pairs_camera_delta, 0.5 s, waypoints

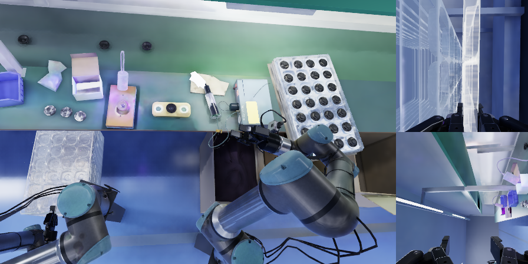R 142 -6 977, -91 -31 -27, -36 29 88, 60. L -772 407 1423, -5 -92 39, 14 -39 -91, 19. Camera 1180, 14 -33 -93

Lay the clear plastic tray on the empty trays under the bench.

R: position x=+0 y=+0 z=+0 rotation rx=+0.0 ry=+0.0 rz=-0.1 grip=-1 | L: position x=-2 y=+2 z=+15 grip=+14
